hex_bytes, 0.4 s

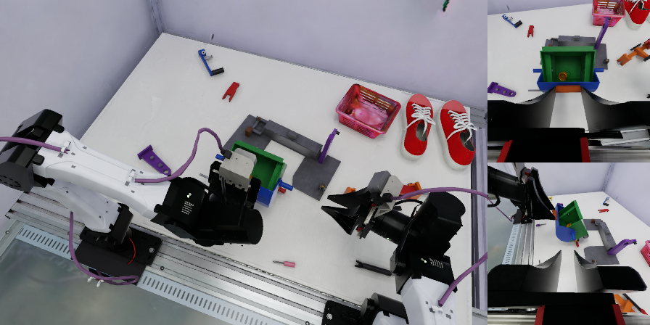R 187 628 292, -82 9 56, 56 -2 83, 26. L 0 648 346, 40 35 85, 90 2 -44, 54. Camera 800, 1 85 53, 100 -1 0

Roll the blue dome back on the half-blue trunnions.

800800800800800800B38870818827719979837DBA
